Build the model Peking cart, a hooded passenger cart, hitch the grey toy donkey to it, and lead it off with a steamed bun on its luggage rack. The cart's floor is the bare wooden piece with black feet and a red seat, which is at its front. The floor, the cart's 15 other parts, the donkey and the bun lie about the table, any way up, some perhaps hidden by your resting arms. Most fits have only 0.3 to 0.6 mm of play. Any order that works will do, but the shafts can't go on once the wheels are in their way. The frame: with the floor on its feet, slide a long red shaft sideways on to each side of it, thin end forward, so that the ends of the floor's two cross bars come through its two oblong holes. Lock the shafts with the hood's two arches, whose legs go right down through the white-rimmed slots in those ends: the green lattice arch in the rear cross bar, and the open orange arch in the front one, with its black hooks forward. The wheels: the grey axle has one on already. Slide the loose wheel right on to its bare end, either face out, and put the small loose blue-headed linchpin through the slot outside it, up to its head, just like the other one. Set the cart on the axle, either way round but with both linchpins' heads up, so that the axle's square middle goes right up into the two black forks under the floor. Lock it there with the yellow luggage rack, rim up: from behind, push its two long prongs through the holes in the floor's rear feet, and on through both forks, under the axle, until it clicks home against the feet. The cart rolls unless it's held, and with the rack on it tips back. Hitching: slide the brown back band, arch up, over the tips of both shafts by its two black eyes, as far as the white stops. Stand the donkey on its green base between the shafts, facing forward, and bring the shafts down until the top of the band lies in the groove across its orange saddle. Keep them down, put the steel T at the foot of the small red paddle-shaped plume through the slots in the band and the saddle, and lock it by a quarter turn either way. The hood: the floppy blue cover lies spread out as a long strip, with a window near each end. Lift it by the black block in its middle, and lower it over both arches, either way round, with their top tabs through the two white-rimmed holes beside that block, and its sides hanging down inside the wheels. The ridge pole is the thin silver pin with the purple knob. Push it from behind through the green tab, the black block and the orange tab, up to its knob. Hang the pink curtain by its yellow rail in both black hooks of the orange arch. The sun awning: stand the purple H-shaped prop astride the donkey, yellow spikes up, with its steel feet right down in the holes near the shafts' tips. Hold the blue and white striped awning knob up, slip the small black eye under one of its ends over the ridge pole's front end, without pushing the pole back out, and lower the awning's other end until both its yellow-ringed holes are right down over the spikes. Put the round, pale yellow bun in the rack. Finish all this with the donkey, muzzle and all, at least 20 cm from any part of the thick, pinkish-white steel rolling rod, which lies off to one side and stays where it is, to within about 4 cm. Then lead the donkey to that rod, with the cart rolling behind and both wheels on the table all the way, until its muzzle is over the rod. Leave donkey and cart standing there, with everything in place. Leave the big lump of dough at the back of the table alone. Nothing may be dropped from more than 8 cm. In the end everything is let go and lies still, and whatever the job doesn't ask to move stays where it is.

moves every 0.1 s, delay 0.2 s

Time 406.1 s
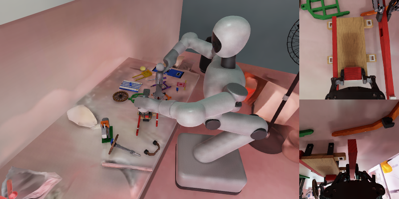C541 R522737512496587450600500492012e580651598 L499737485504587549600500492040e548645403

R498509485
R500509484
R500507487
R500505489
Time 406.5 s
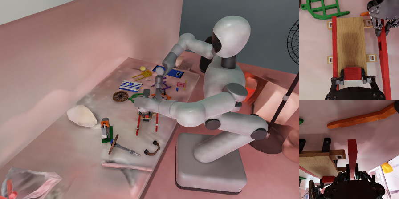C541 R521740506496587451600500492012e575651594 L499737485504587549600500492040e548645403

R500505491
R500504492
R501503493
R501503493
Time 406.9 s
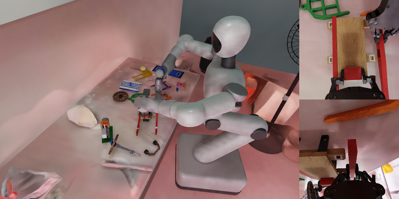C541 R520742503496587451600500493012e572653591 L499737485504587549600500492040e548645403

R500503493
R500503494
R501501497
R501500499
